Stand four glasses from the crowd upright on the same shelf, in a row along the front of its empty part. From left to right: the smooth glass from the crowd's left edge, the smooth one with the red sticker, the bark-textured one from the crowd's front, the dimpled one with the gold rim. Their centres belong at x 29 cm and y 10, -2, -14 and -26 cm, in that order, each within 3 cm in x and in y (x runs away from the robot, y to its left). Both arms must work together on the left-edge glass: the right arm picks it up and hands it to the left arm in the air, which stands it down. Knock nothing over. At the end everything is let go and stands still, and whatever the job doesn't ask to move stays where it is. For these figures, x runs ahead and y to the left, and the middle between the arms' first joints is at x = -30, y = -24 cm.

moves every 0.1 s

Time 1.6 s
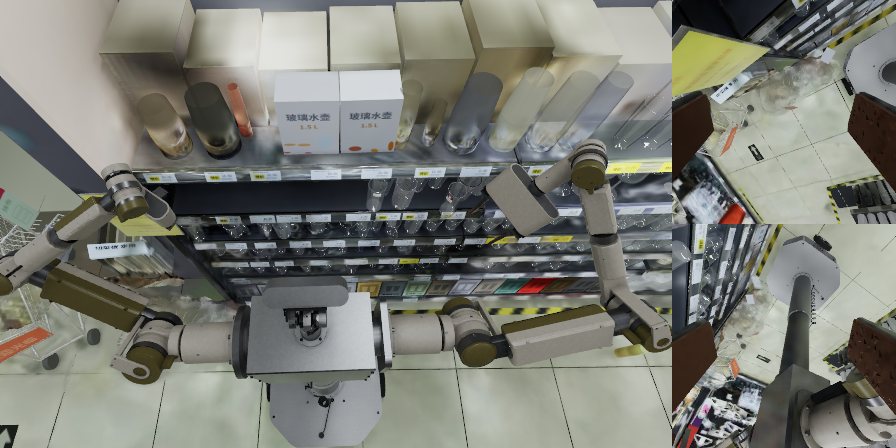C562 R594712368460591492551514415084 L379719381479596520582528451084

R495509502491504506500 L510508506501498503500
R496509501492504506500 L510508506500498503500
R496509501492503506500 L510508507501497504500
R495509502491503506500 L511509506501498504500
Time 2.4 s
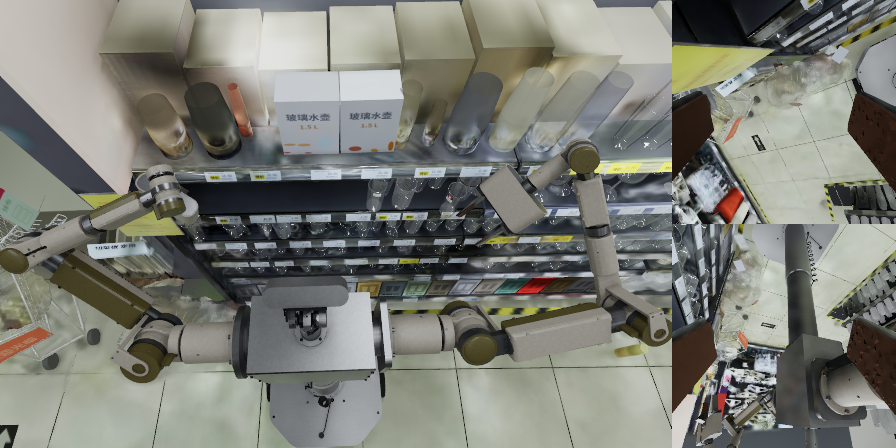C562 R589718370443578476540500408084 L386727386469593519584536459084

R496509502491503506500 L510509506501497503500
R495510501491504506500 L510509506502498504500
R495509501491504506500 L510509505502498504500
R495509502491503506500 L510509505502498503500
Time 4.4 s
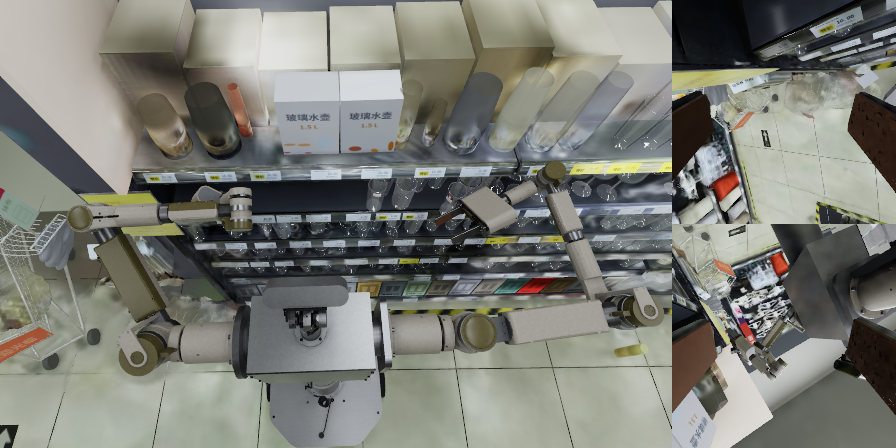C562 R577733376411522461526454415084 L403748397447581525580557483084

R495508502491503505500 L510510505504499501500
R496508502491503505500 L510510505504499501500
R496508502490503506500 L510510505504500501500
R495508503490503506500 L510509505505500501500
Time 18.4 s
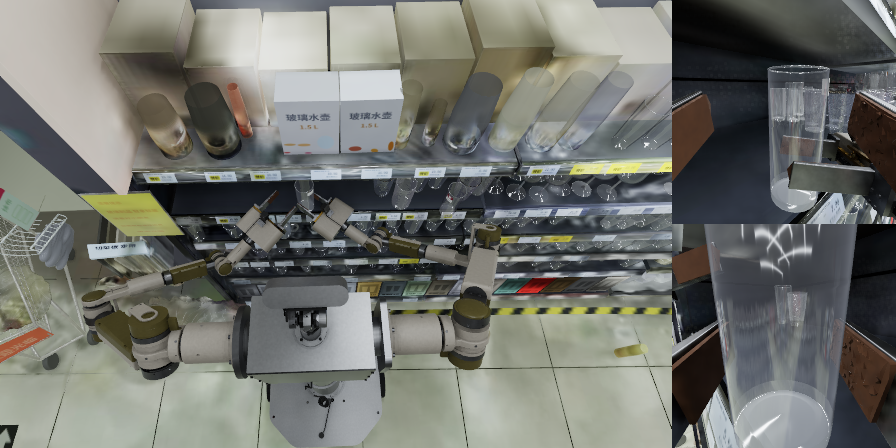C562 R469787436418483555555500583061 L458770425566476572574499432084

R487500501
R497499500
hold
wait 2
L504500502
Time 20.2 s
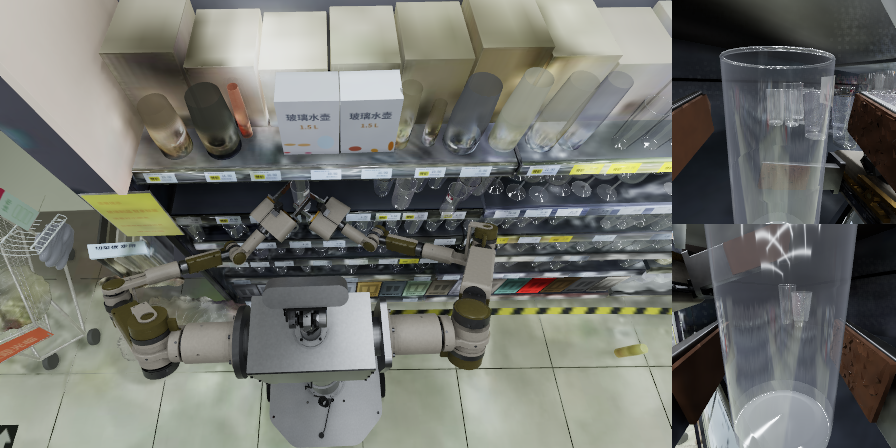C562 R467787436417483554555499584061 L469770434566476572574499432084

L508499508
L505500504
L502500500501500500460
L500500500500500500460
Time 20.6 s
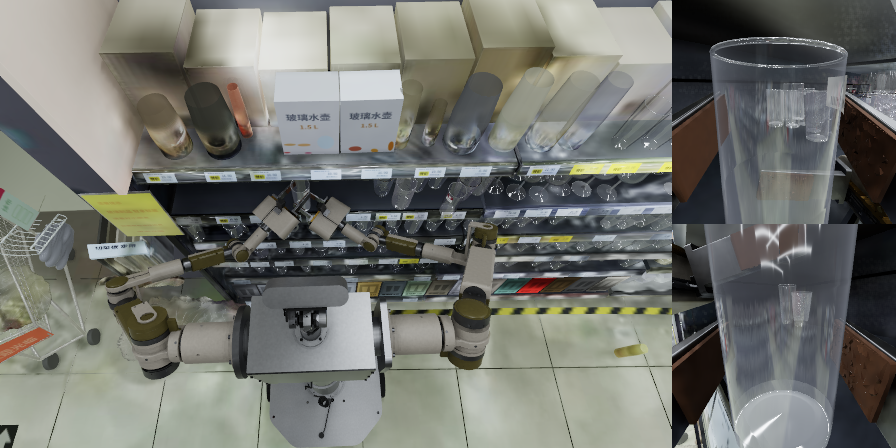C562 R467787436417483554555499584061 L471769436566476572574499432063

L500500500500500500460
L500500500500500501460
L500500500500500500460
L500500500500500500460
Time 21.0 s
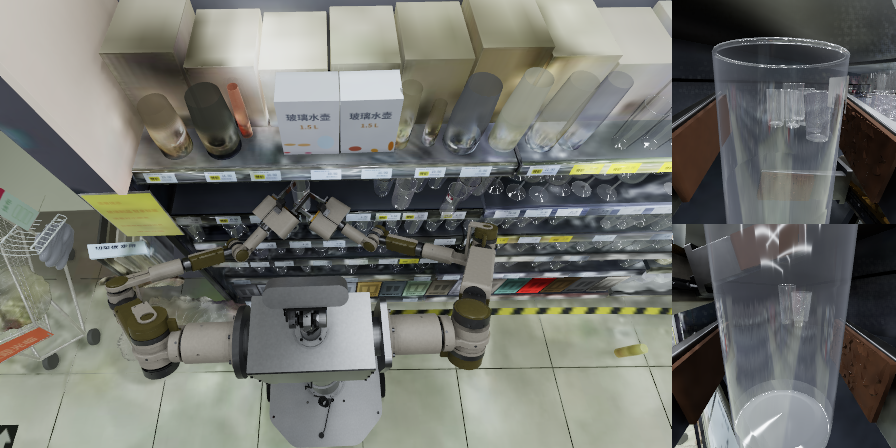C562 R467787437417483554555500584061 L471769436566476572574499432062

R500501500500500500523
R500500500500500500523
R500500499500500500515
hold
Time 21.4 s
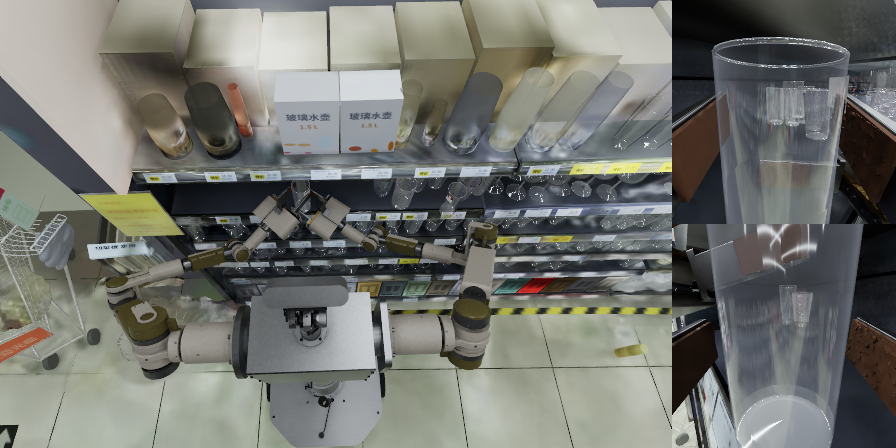C562 R467786436417483554554500584083 L471770436566477572574499432062

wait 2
R505496496 L495495504
R511492493 L489491508
R517488490 L483487512
R521485486 L479485514
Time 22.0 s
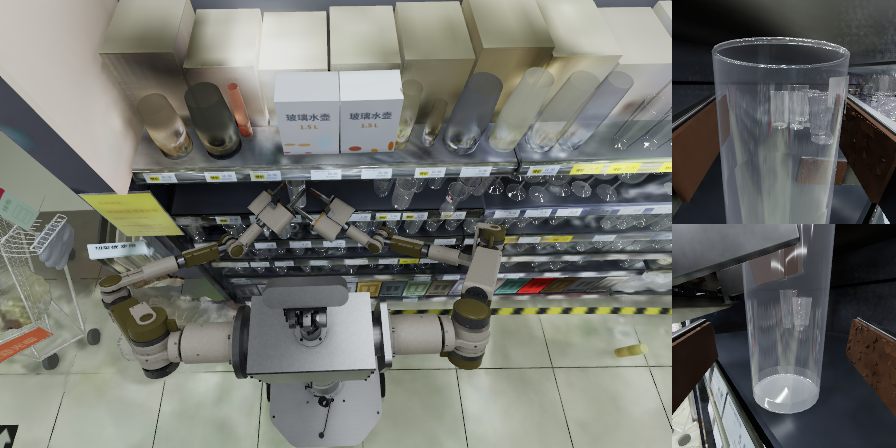C562 R472782432417482553554500584083 L466766440566477571573499432062

R513491492 L487491509
R504498499 L496497503
hold
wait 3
L486502504500497500490
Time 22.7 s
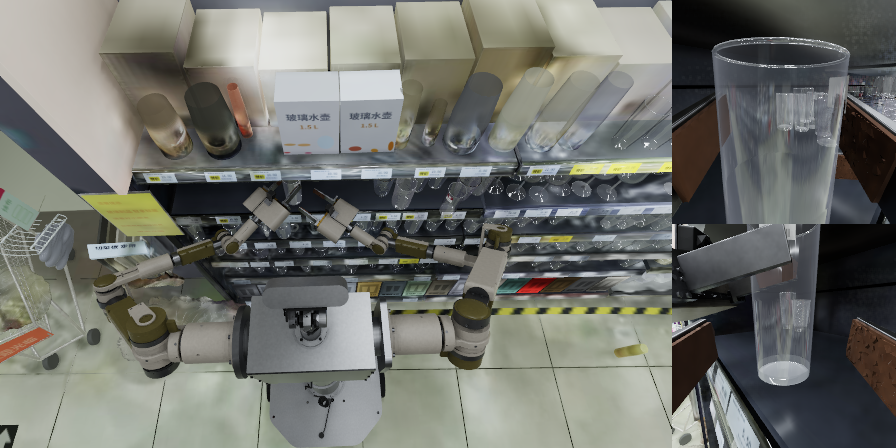C562 R474780431417483554554500584083 L462764441565477572574499433062

L449507515500489499490
L406511524499481499490
L378513522499476500490
L371510514500474501490
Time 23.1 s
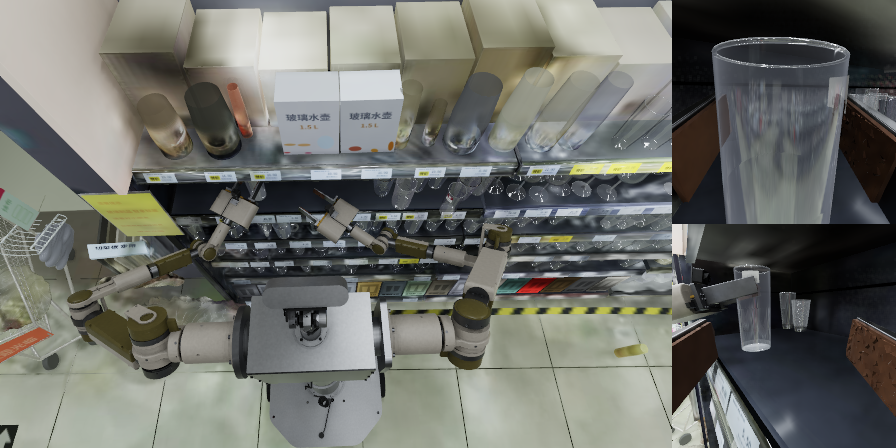C562 R474780431417483554554500584083 L421768448541476588590498457062

L387507505500478502490
L427503500500486502490
L472501499500495501490
L496500499
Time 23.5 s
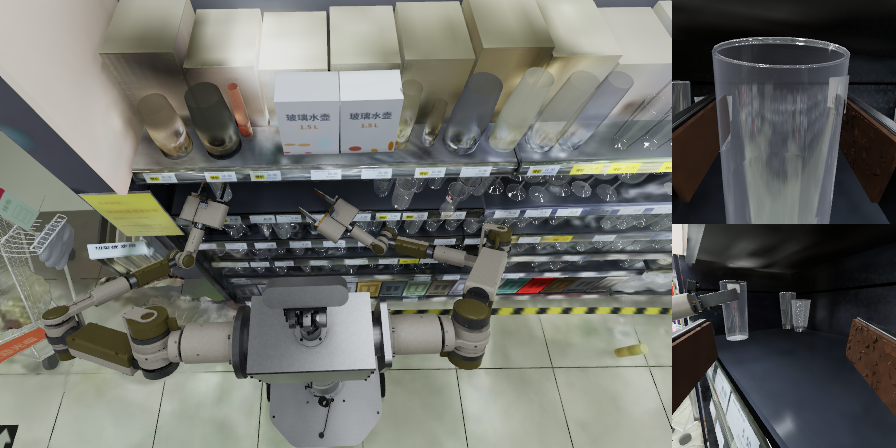C562 R474780431417483554554500584083 L395769448526476594596500473062

hold
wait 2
L500505500
L500510500
L500511500
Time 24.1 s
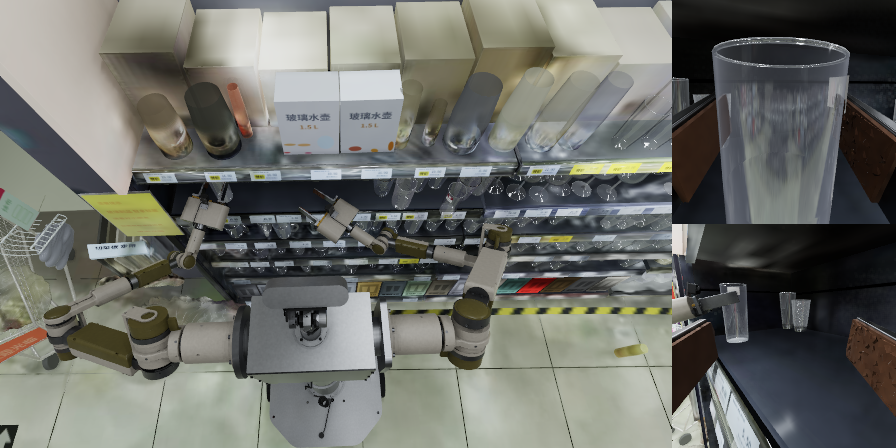C562 R474780431417483554554500584083 L395771447526476594596500473062

L500509500
L500507500
L500506500
L500504500500500500524
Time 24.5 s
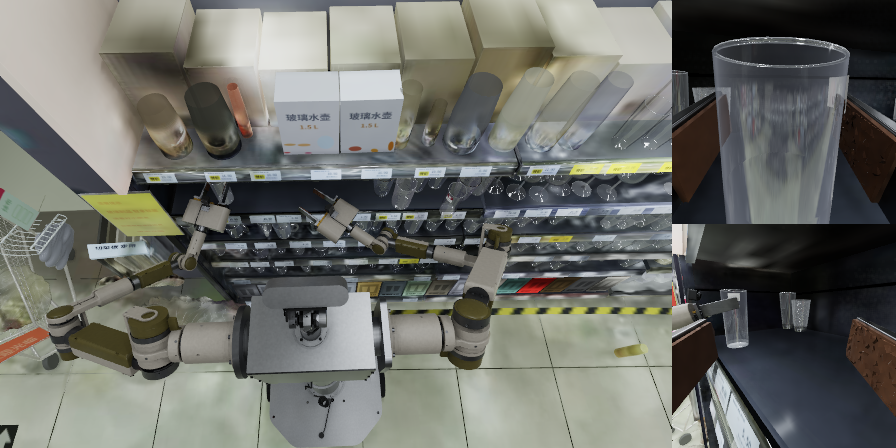C562 R474780431417483554554500584083 L395774447526476594596500473066

L500501500500500500524
L500500500500500500514
hold
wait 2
L498496493
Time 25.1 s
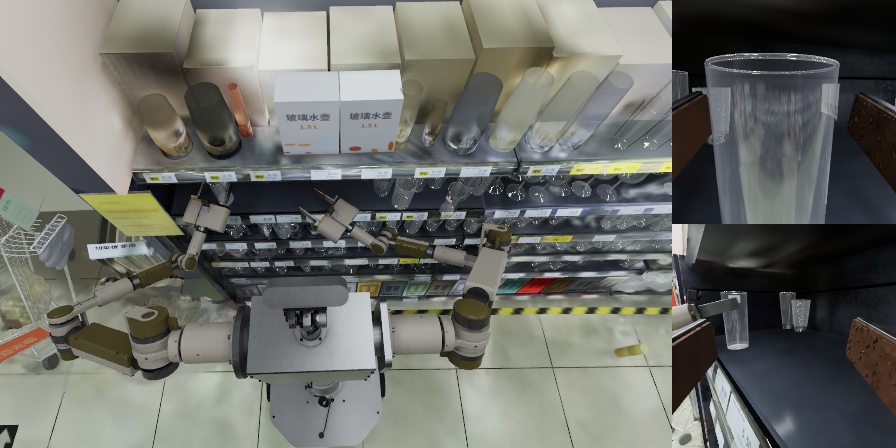C562 R474780431417483554554500584083 L396773447526476593596500473084

L496491486
L493486479
L491483475
L490483474
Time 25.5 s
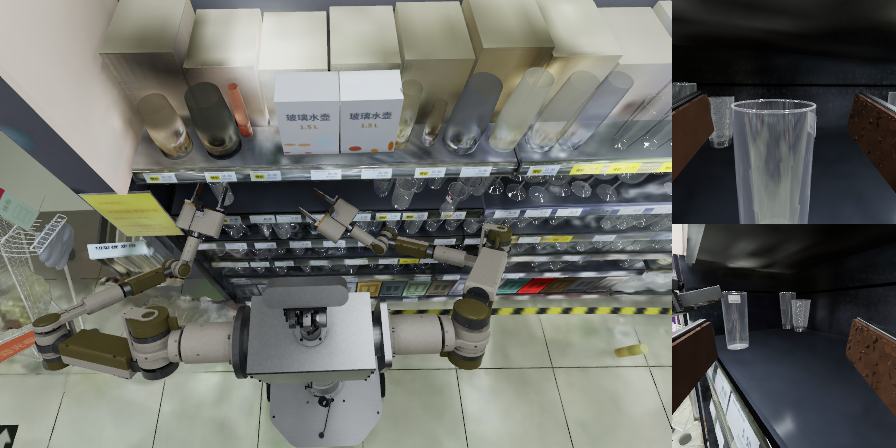C562 R474780431417483554554500584083 L393767438526476593596500473084

L489483473
L493491485
L497498497
hold
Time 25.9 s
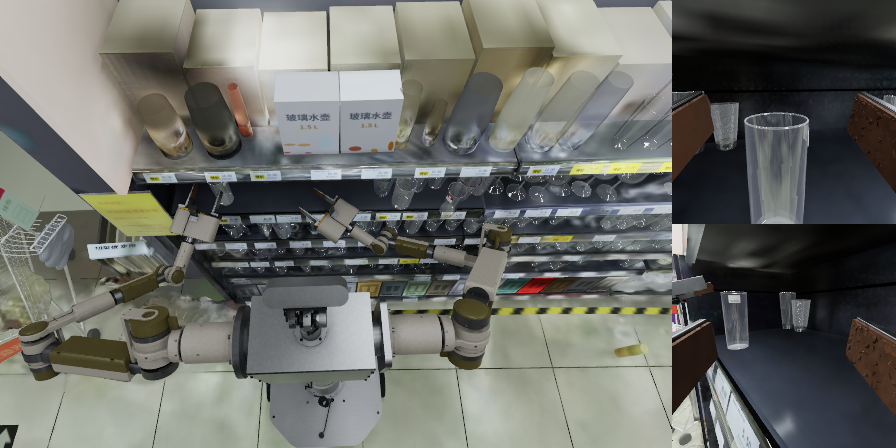C562 R474780431417483554554500584083 L391763432526475593596500473084

hold
R509501499500501501500
R533503498500506503500
R563507495500513505500
R589511491500519505500
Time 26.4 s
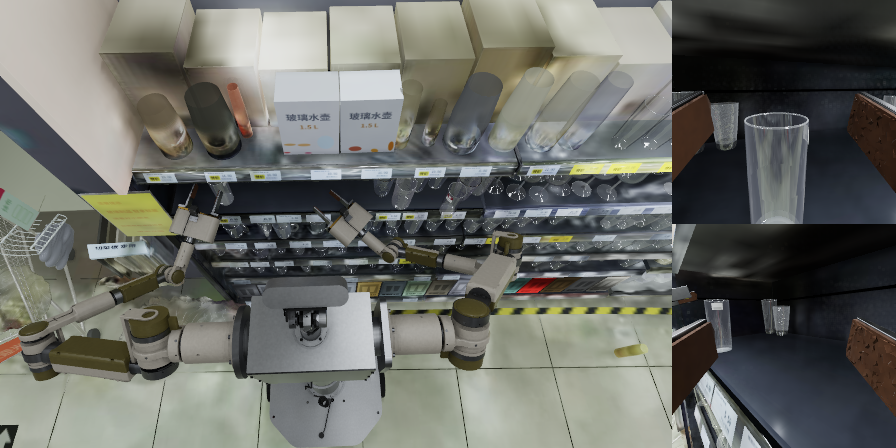C562 R493781430427477564565502576083 L391763432526475593596500473084

R607513486499524503500
R615513481498527500500
R614512478497527497500
R601509475496525496500
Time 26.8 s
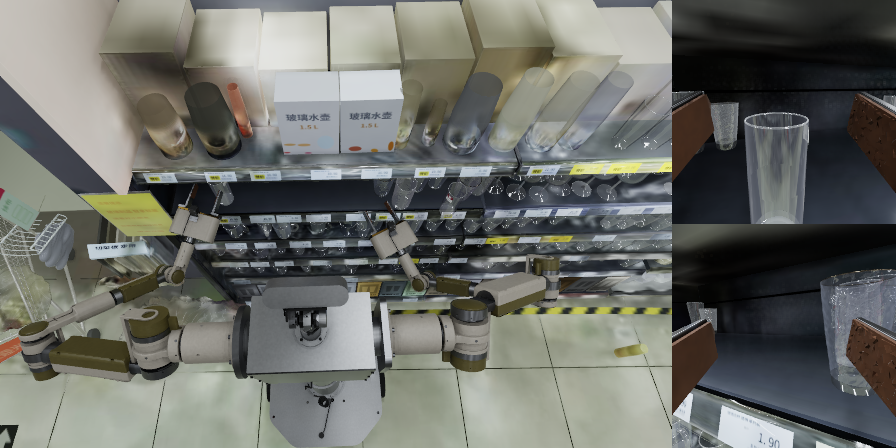C562 R541784424457478588589503545083 L392763432526475593596500473084

R579507478497520495500
R548505485498512496500
R517502494499504498500
R503502499
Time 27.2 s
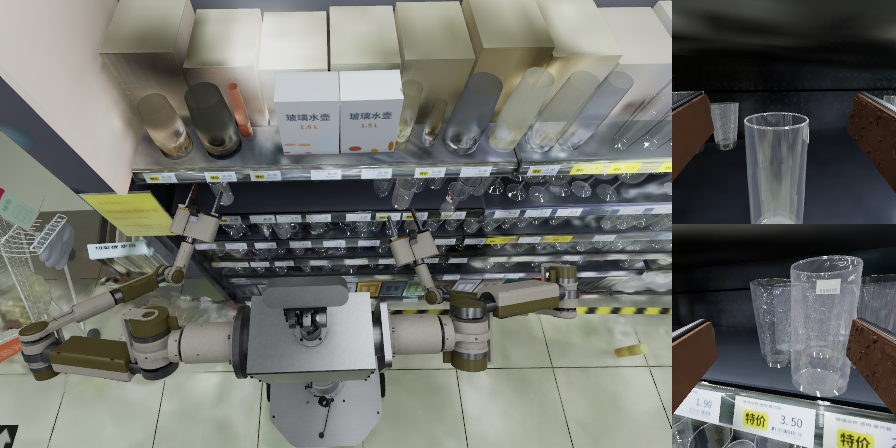C562 R558785420470482594595500531083 L392763432526475593596500473084

hold
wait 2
R529503502499507501500
R595507502498523501500
R640507493499534499500
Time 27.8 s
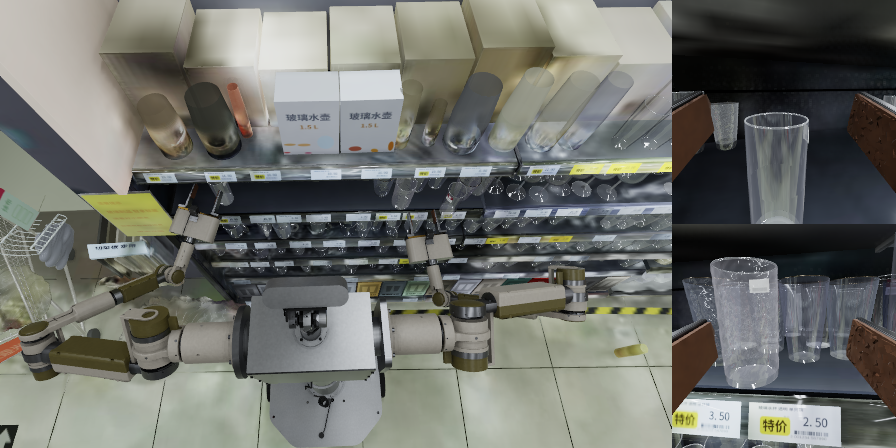C562 R585786421493482598600502508083 L392763432526475593596500473084

R615503486500528497500
R548500491500512498500
R508500498
hold
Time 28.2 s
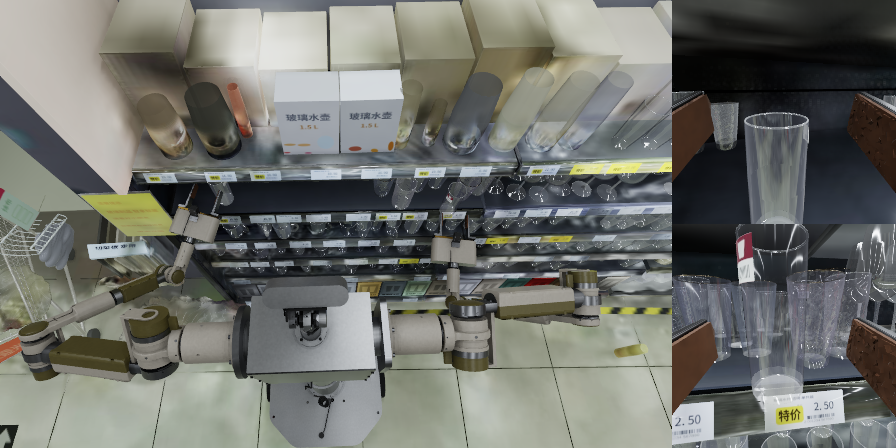C562 R606786419510482598599499489083 L392763432526475593596500473084

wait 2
R499500504
R499500510
R499499512
R499499511
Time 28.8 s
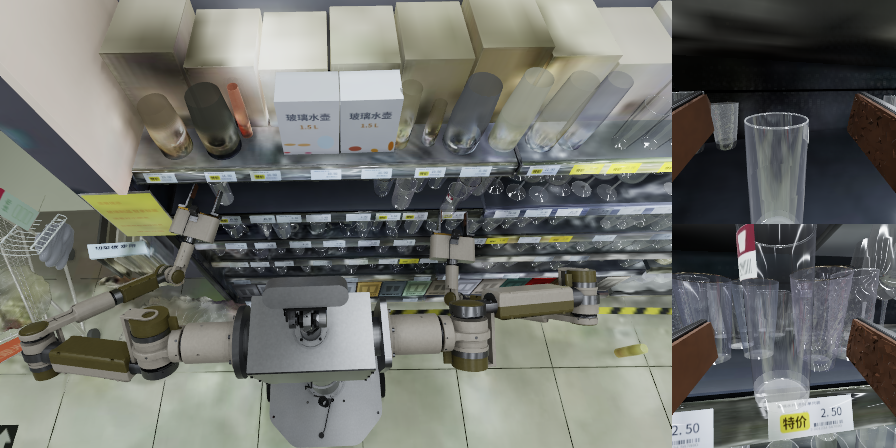C562 R605787422510482598599500490083 L392763432526475593596500473084

R500499511
R500499512
R500499512
R500500512
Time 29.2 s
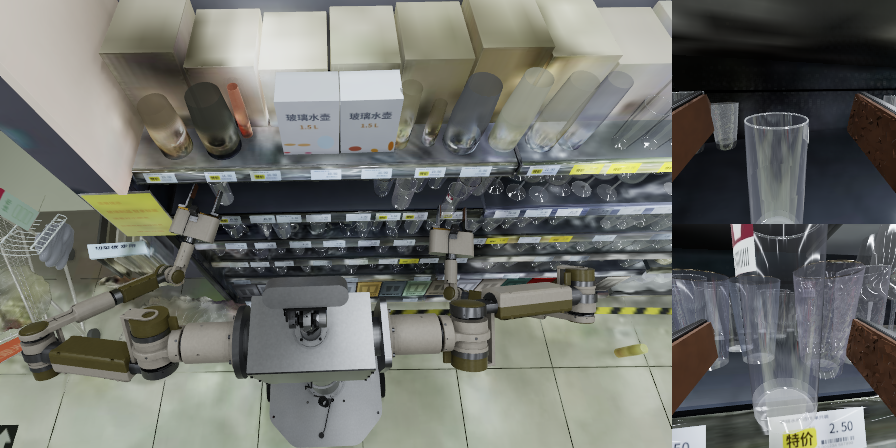C562 R605787427510482598599500490083 L392763432526475593596500473084

R501499511
R502499511
R502499512
R501499512
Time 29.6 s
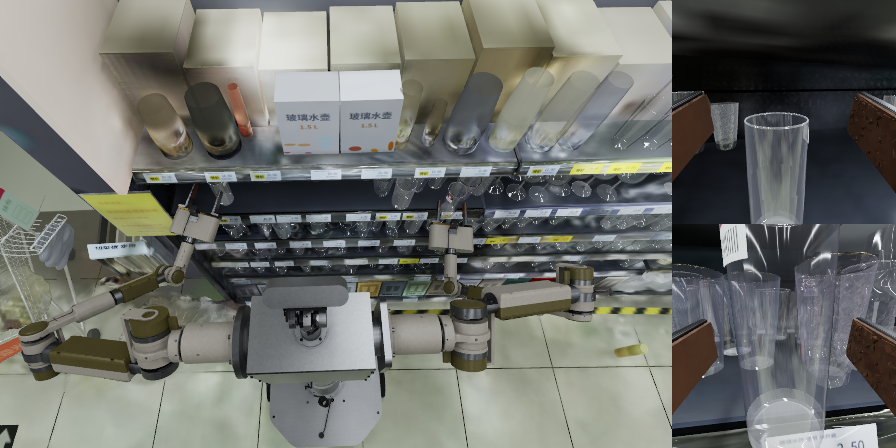C562 R606786432510482598599500490083 L392763432526475593596500473084

R501499511
R501499511
R501500507
R500500502500500500460
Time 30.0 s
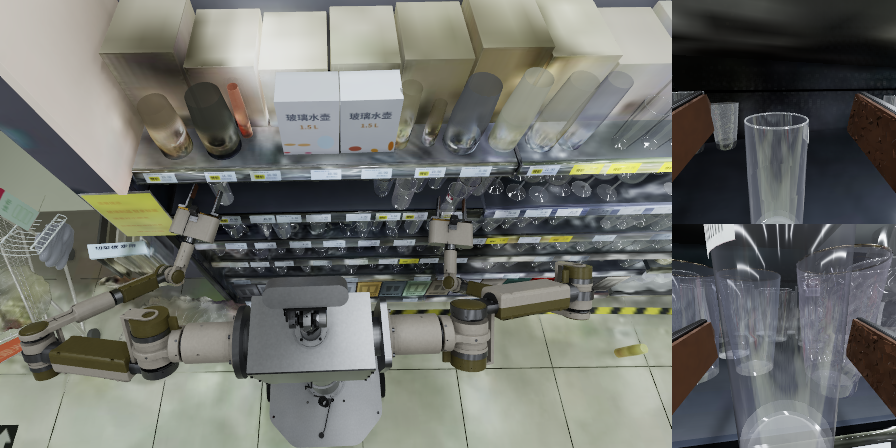C562 R606786436510482598599499490072 L392763432526475593596500473084

R500500500500500500460
R500500500500500500460
R500500500500500500460
R500499500500500500460
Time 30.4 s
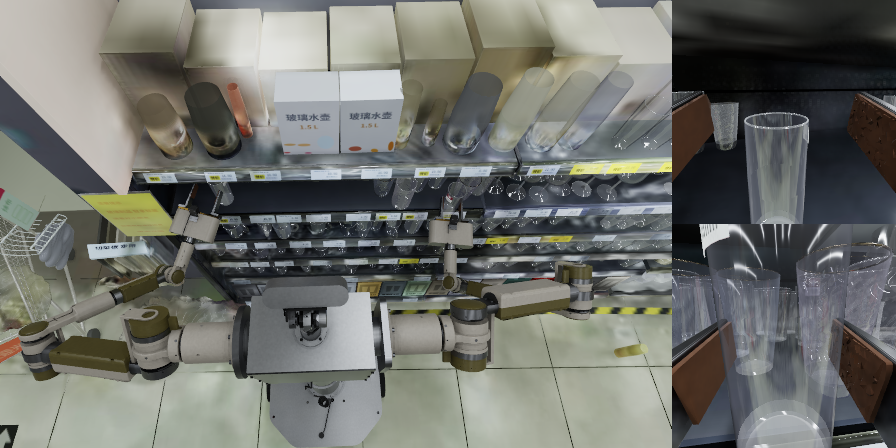C562 R606787436510482598599500490059 L392763432526475593596500473084

R500500500500500500460
R496493499
R492485498501501500490
R487482498502503500490
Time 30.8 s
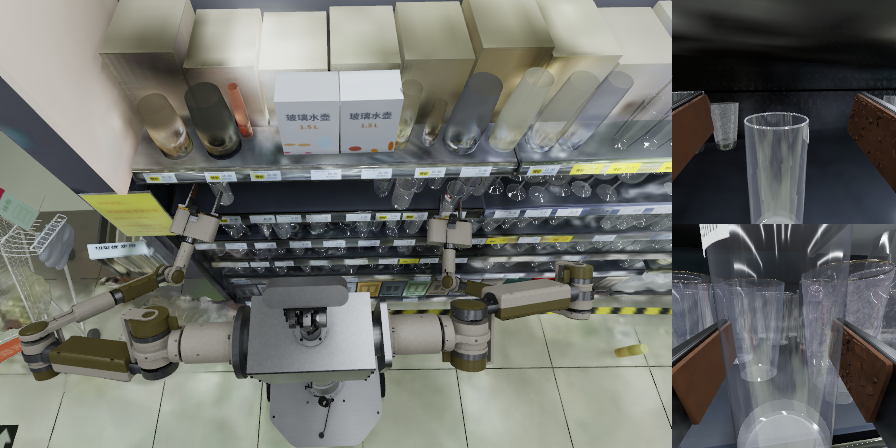C562 R604783435512482598599500488059 L392763432526475593596500473084

R484483497502503500490
R489491498
R497498500
hold
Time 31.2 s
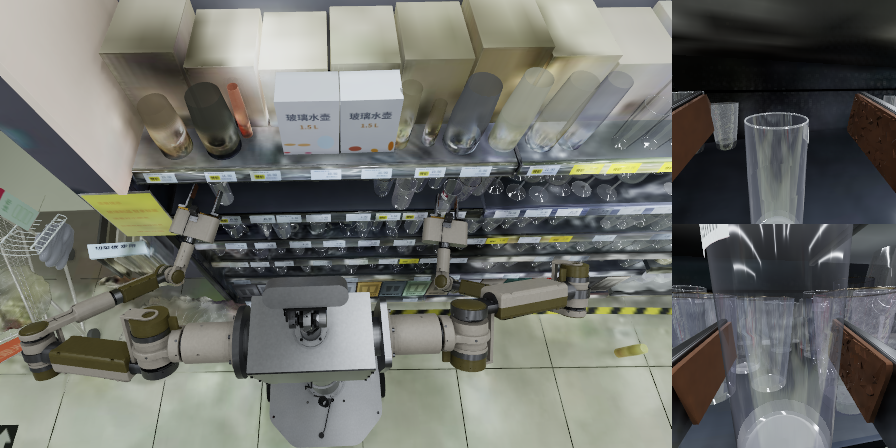C562 R600780435513480597599500486059 L392763432526475593596500473084

hold
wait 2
R490501498
R464505493501497499490
R434508484501493498490
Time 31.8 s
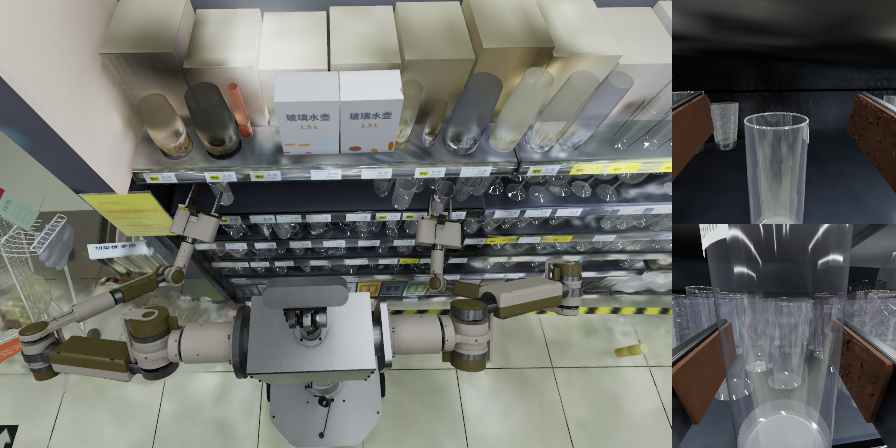C562 R590780432510479597599498489059 L392763432526475593596500473084

R415506475501492499490
R409499467502493500490
R413492462502495502490
R427487463502496504490
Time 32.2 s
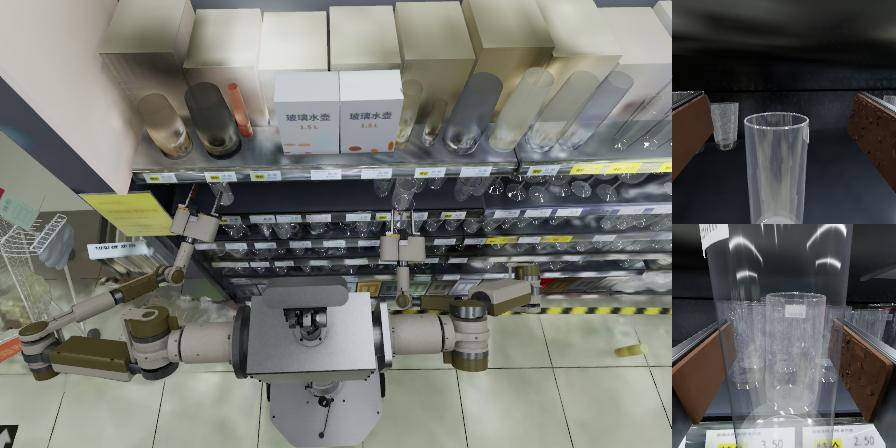C562 R555778417502475597600497497059 L392763432526475593596500473084

R446486469501498504490
R470490481
R488497493
R498500499
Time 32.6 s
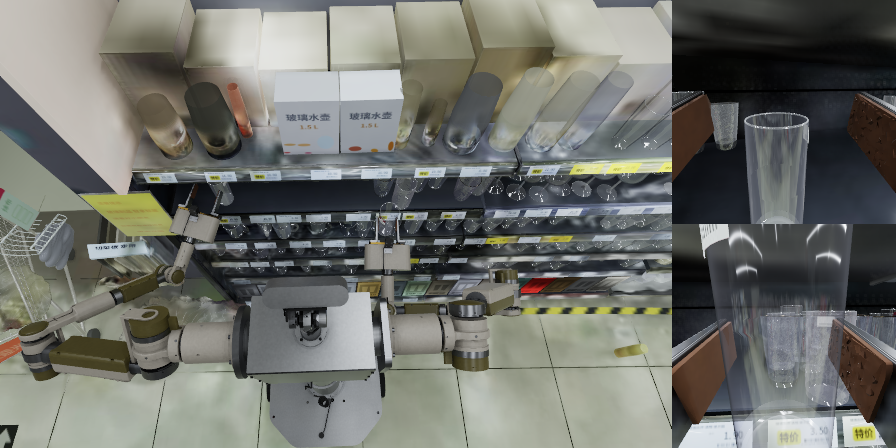C562 R544775409502475597600500498059 L392763432526475593596500473084

hold
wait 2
R494501502501498500490
R479503510502495501490
R459505519503490502490
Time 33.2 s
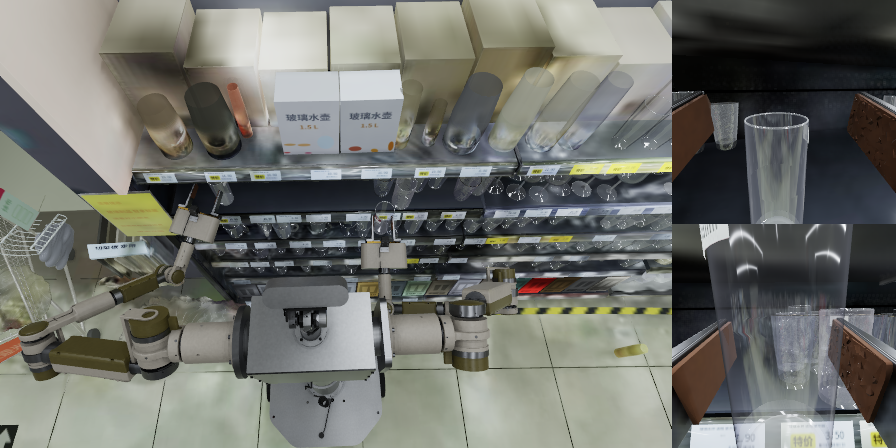C562 R537776412496473596600501504059 L392763432526475593596500473084

R440506527504486502490
R425507533505483501490
R412506537504480501490
R404505539502478501490
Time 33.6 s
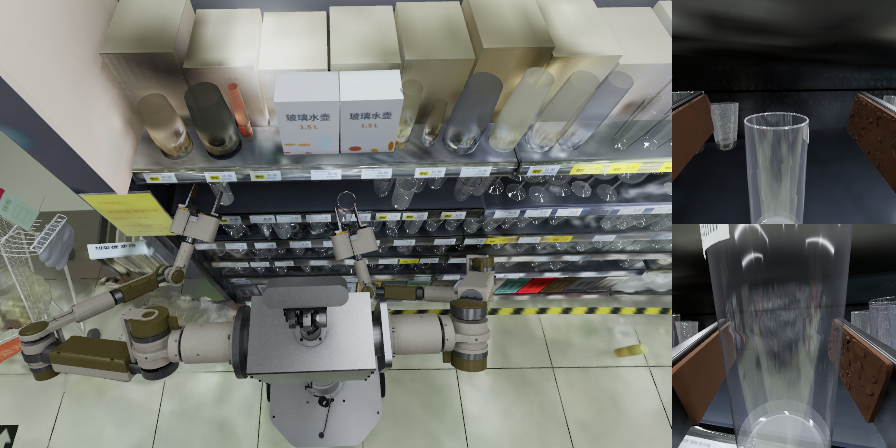C562 R502780425470468590595502532059 L392763432526475593596500473084

R398503538501478500490
R399503537500479498490
R401499533499480497490
R409498529497482496490
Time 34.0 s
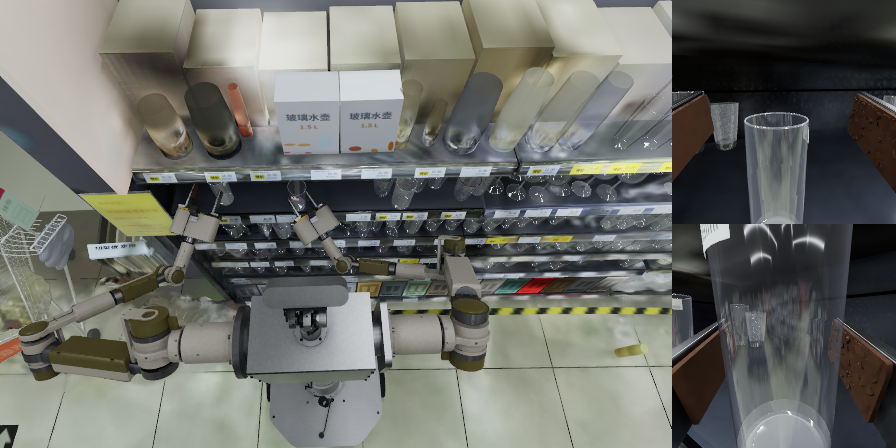C562 R459783439442472577580500561059 L392763432526475593596500473084

R419497524496484495490
R432496520496487495490
R444495515496491496490
R461497511497494497490
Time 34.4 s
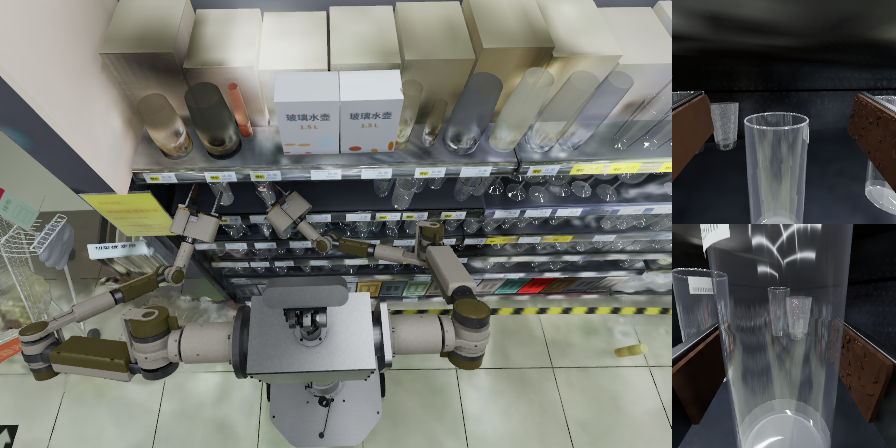C562 R431782446428482566568500574059 L392763432526475593596500473084

R478497506498496498490
R492498502
hold
hold
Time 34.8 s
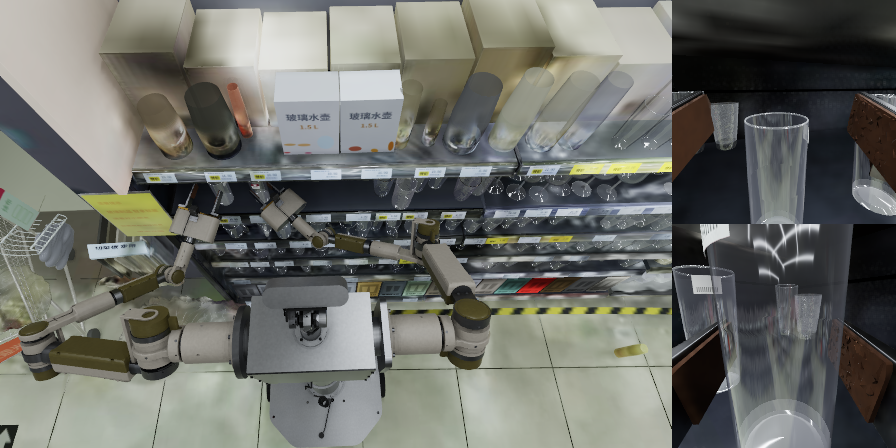C562 R428782447426483565566500575059 L392763432526475593596500473084

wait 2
R496503502
R493506503
R493506503
R493507503
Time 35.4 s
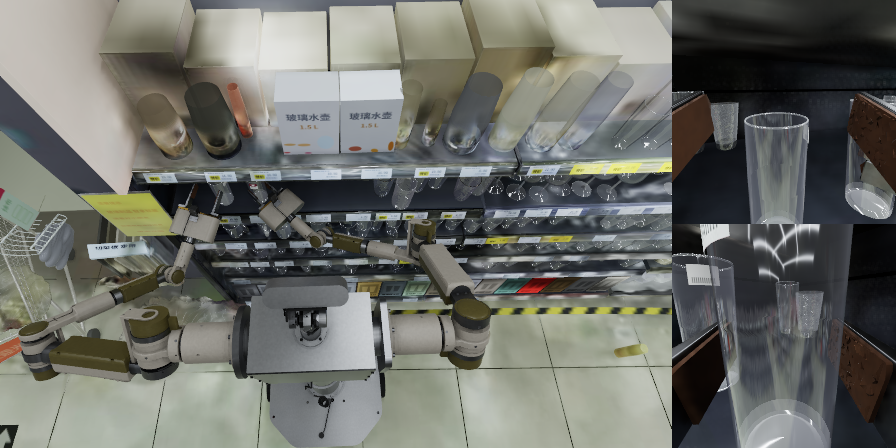C562 R425784448426483565566500575059 L392763432526475593596500473084

R495507502
R497506500
R499503499500500500526
R500501500500500500526
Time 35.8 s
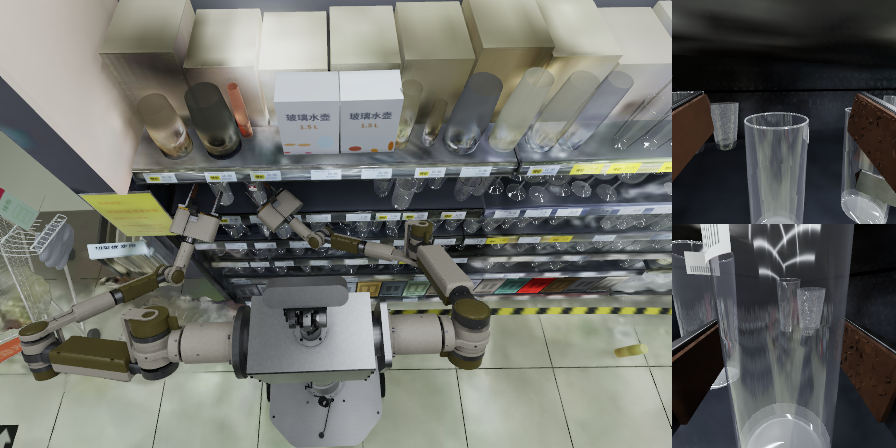C562 R424786448426483565566500575075 L392763432526475593596500473084

R500501500500500500516
hold
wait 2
R506495495
R511490489
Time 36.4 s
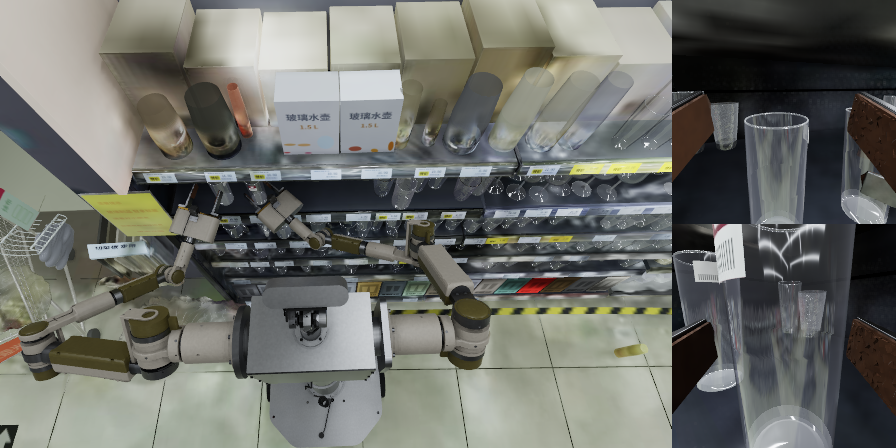C562 R425784446425483564565499576083 L392763432526475593596500473084

R516486483
R522484481
R524482481
R523482481
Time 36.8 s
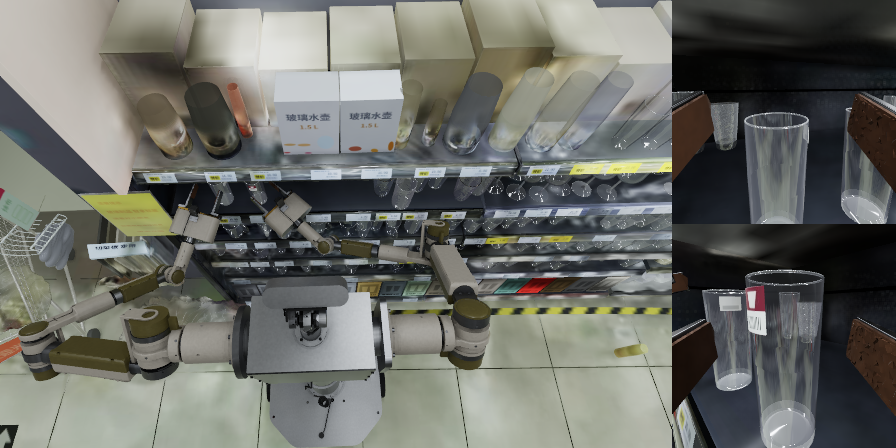C562 R434776438425483564565499576083 L392763432526475593596500473084

R514491489
R504499498
hold
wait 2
R507503501500501501500
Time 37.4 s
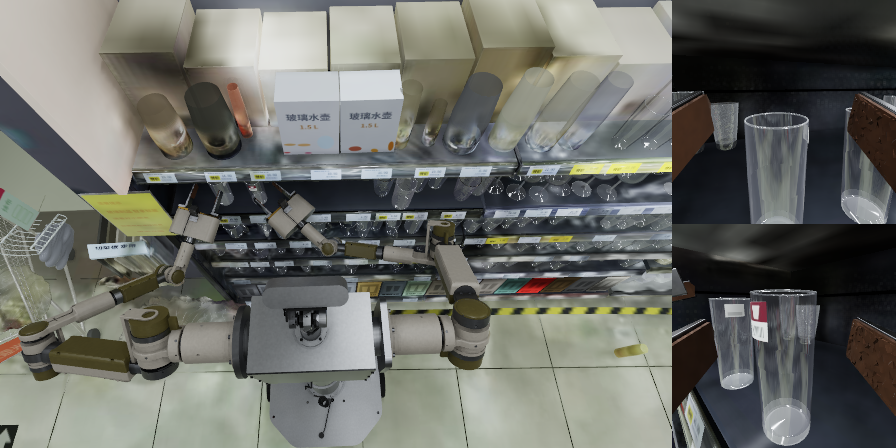C562 R437775437426483565566500575083 L392763432526475593596500473084

R528511503500504501500
R554521504499508501500
R577529503499511501500
R594533497499513500500
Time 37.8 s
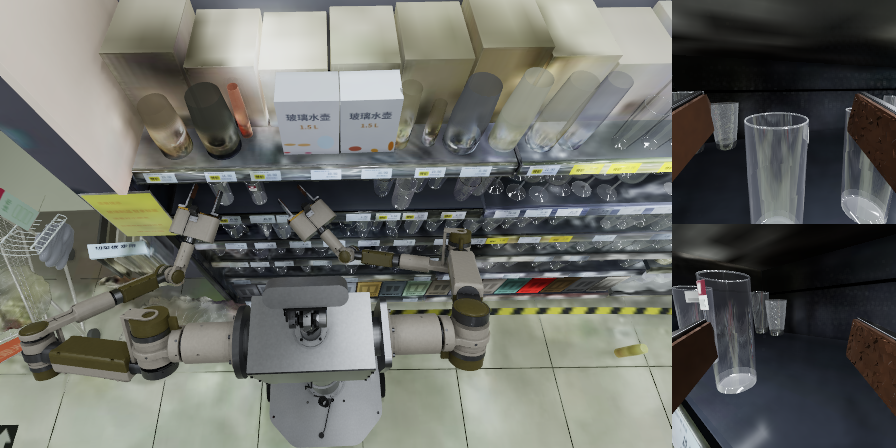C562 R462783438435481574575502566083 L392763432526475593596500473084

R608533490499515500500
R613529481499516499500
R609522473499516499500
R602513468499514499500
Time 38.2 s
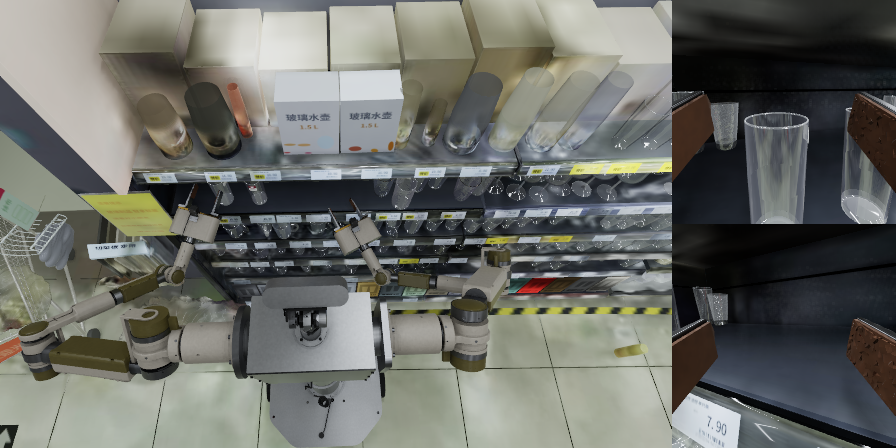C562 R509792431455481587588502547083 L392763432526475593596500473084

R590506467499513498500
R573500469500511497500
R553498476500507497500
R531499485500504499500
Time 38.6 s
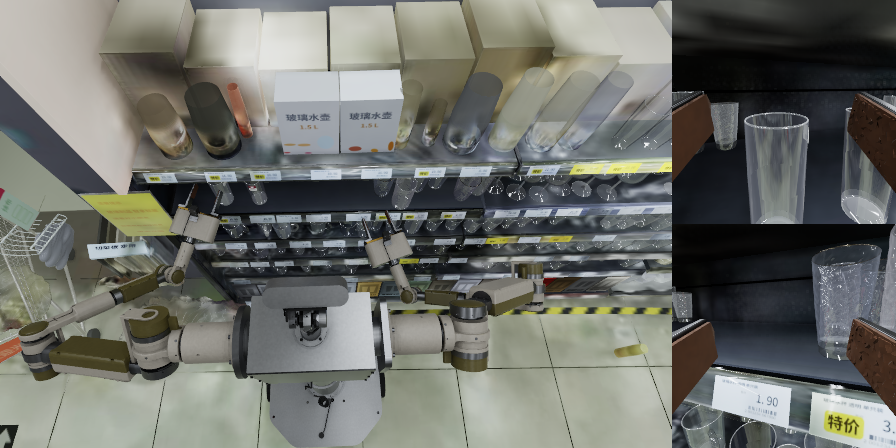C562 R537791420466482592594500534083 L392763432526475593596500473084

R512500494
R502501499
hold
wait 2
R517499506499502499500
